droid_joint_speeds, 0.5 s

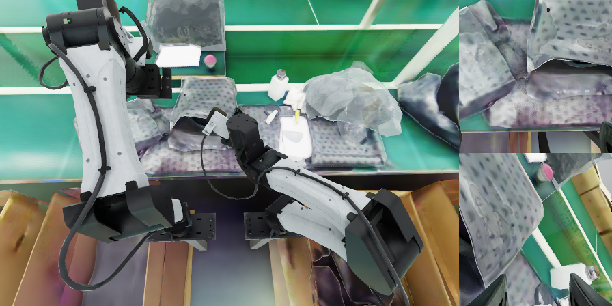R joints 38 56 23 10 27 -46, 296 -16 172, 93 15 -34, 37 -51 78, 46. L joints 13 77 98 -84 6 12, 271 200 307, 46 1 -89, 1 -100 0, 98. Camera -113 12 701, 47 -2 -88, -2 -100 1

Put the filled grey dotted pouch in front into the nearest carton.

[0.10, 0.84, -0.31, 1.52, -0.15, -0.71, 0.54, 0.00, 0.00, 0.00, 0.00, 0.00, 0.00, 0.00]
